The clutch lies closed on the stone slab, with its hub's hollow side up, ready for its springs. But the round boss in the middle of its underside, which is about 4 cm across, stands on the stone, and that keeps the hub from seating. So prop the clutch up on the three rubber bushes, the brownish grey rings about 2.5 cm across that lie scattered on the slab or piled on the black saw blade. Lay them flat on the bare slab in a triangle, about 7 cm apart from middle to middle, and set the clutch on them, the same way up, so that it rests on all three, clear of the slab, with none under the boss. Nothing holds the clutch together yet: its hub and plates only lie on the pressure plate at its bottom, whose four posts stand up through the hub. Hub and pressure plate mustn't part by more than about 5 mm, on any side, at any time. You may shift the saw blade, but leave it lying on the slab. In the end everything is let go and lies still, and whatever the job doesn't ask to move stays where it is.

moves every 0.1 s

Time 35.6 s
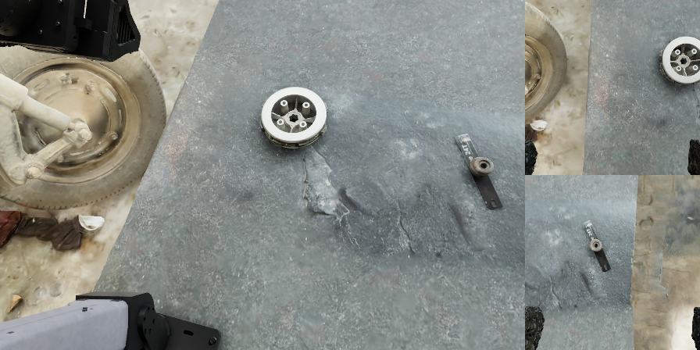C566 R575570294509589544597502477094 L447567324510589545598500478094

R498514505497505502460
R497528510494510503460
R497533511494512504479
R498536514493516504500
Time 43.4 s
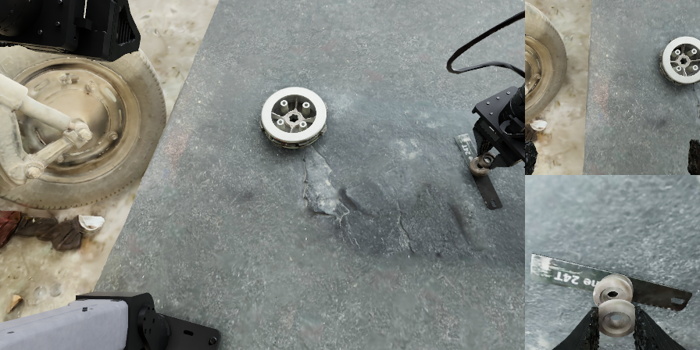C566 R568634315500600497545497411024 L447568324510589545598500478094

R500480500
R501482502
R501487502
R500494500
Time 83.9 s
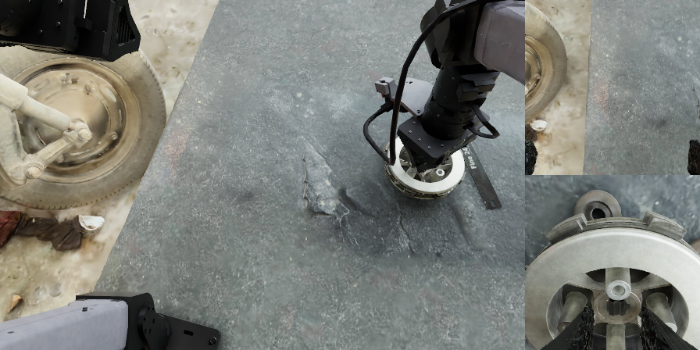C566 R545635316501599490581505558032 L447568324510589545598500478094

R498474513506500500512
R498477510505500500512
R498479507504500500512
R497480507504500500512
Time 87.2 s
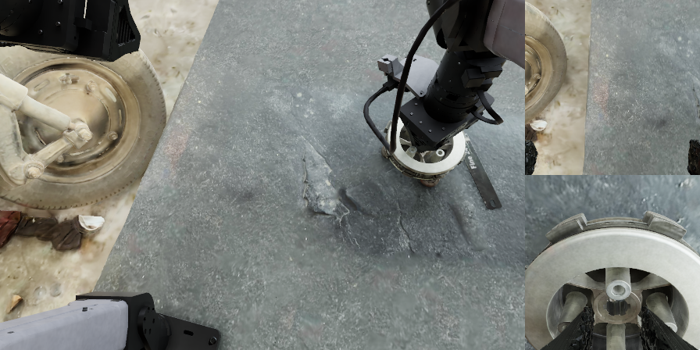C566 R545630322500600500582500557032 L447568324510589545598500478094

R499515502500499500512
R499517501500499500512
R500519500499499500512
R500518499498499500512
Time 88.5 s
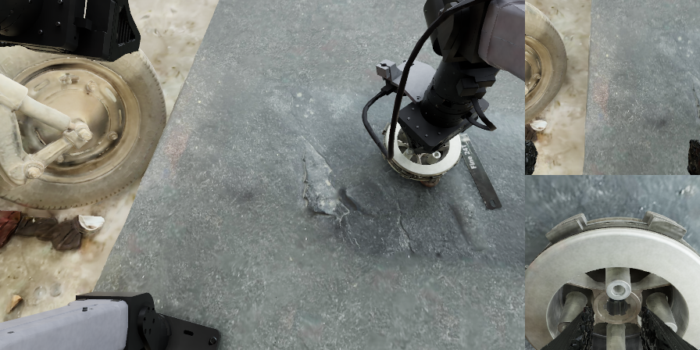C566 R545634323500600501582499557032 L447568324510589545598500478094

R500511497498500500512
R500505499499500500512
R500502499500500500512
R500502499500500500512
R500502499500500500512
R500502498499500500512
R500502498499500500512
R500501498499500500512
R500501498499500500512
R500501499499500500512
R500501499500500500512
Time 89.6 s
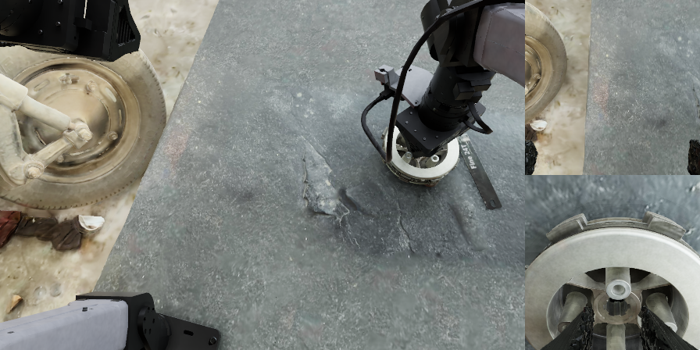C566 R545636322500600500582500557032 L447568324510589545598500478094

R500501499500500500496
hold
hold
hold
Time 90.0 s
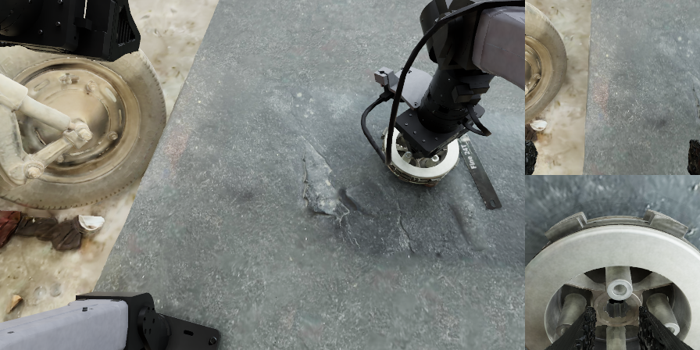C566 R545637322501600500582499557029 L447568324510589545598500478094

R500498500
R500498500
R500492500
R500486500
R501468500
R501451499501502500500
R507439494505508501500
R513434485508513502500
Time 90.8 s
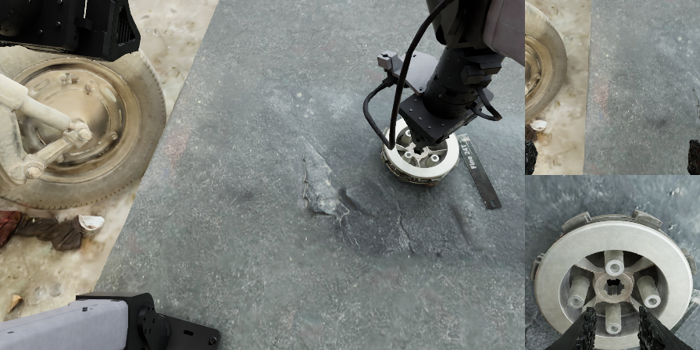C566 R545627323501600502583498556029 L447568324510589545598500478094

R520434477509518503540
R525439473510521503540
R527448469509522504540
R524454467507522505525
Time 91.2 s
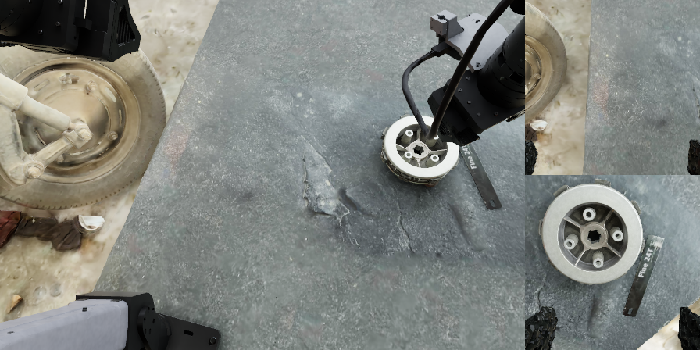C566 R553609317501599515591493540084 L447568324510589545598500478094

R515469476504516505516
R506482485502511504500
R499493491500506504500
R497496494500504503500
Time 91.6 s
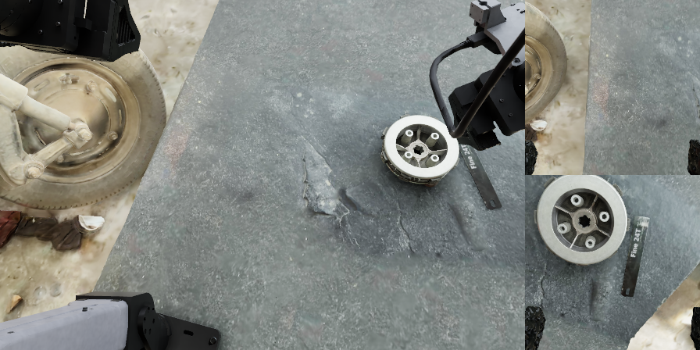C566 R557603313501598518594493532093 L447568324510589545598500478094

R497496494500504503500
R498495495500503503500
R498495496501503502500
R499495497
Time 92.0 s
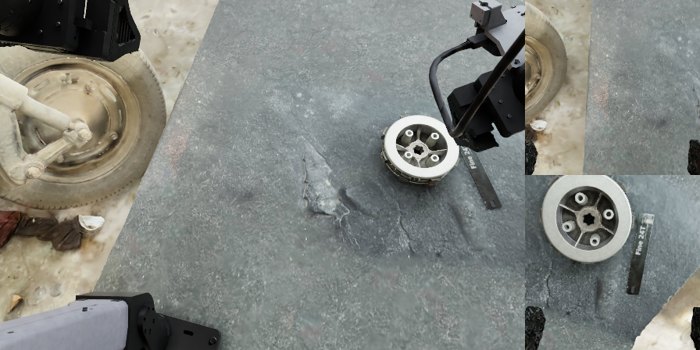C566 R556603312500599517595495530093 L447568324510589545598500478094

R500495498
R501498499
hold
hold
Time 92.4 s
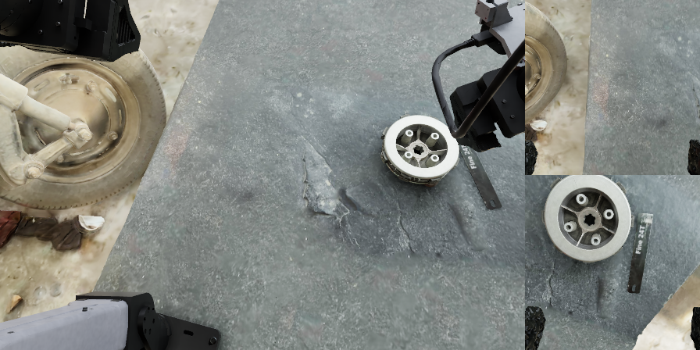C566 R556602312500598518596495529093 L447568324510589545598500478094

hold
hold
hold
hold
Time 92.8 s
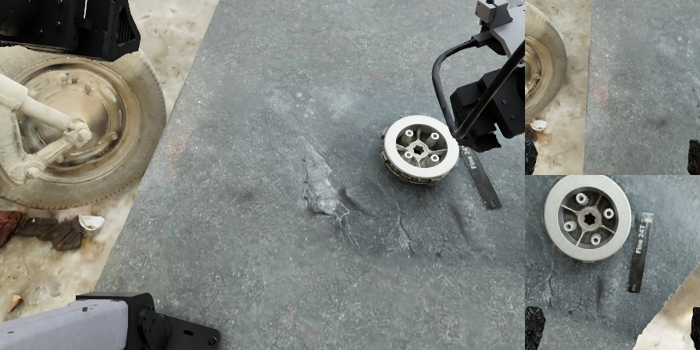C566 R556602311500598518596495529093 L447568324510589545598500478094

hold
hold
hold
hold
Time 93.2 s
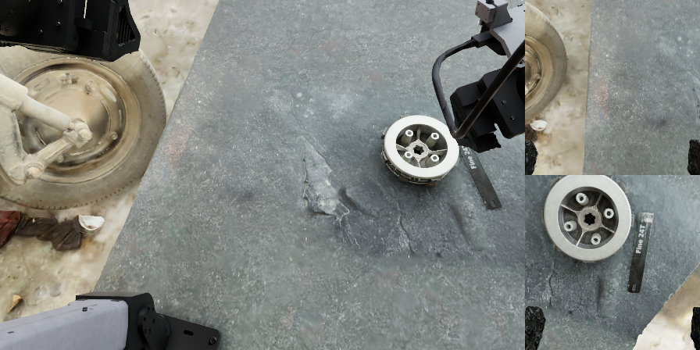C566 R556602311500598518596495529093 L447568324510589545598500478094

hold
hold
hold
hold
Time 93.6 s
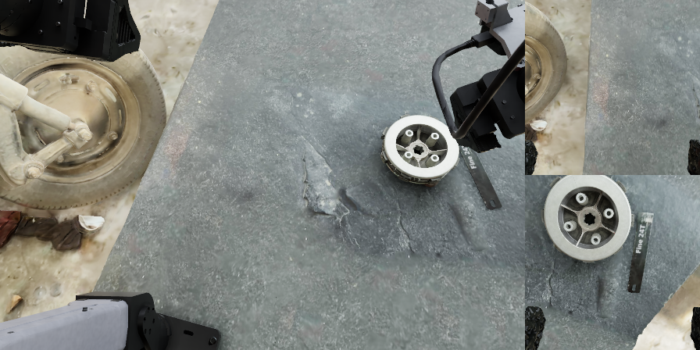C566 R556602311500598518596495529093 L447568324510589545598500478094

done
